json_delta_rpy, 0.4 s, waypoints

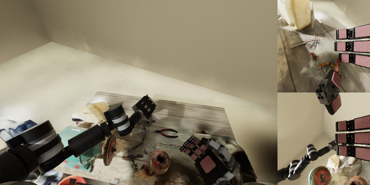R 385 -262 269, 91 -21 37, 41 67 -62, 37, tips -23 92 161, -33 128 157, -37 149 133, -35 169 108. L 632 -19 86, 1 -50 -87, -95 -29 15, 35, tips -22 -98 158, -28 -141 157, -39 -151 125, -38 -170 99. Base. Camera 109 1 843, 71 0 -71, 0 -100 0

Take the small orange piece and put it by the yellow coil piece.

{"right": {"position": {"x": 0.0, "y": 0.1, "z": 0.0}, "thumb": {"thumb_x": 0.4, "thumb_y": 0.2, "thumb_z": -0.1}, "index": {"index_x": 0.2, "index_y": 0.5, "index_z": 0.5}, "middle": {"middle_x": 0.2, "middle_y": 0.5, "middle_z": 0.5}, "ring": {"ring_x": 0.2, "ring_y": 0.6, "ring_z": 0.5}}, "left": {"position": {"x": 4.4, "y": 58.8, "z": -34.7}, "rotation": {"roll": 9.8, "pitch": 3.1, "yaw": 7.5}, "grip": 0.27, "thumb": {"thumb_x": -0.1, "thumb_y": 0.2, "thumb_z": 0.5}, "index": {"index_x": -0.3, "index_y": -0.2, "index_z": 0.2}, "middle": {"middle_x": -0.2, "middle_y": 0.9, "middle_z": -0.7}, "ring": {"ring_x": -0.2, "ring_y": 0.8, "ring_z": -0.6}}}
